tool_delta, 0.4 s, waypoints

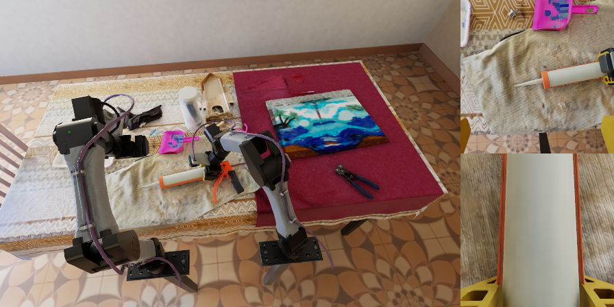R -135 885 509, -54 82 -16, -26 2 97, 44. L -332 593 425, -2 88 47, 100 -2 8, 93. Camera 912, -2 82 57, 100 3 0

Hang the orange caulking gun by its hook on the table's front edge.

R522499467500499500456
